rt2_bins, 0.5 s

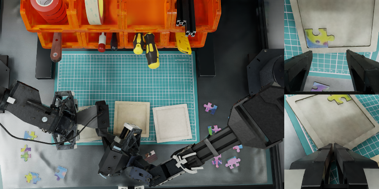R -163 76 18, 52 67 -53, 85 -45 27, 0. L -120 172 39, 6 2 -100, -100 -6 -6, 43. Camera -186 -10 790, 19 -3 -98, -2 -100 3

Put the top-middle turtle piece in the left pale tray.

0 128 128 128 128 128 128 255 83 163 129 129 131 107 68
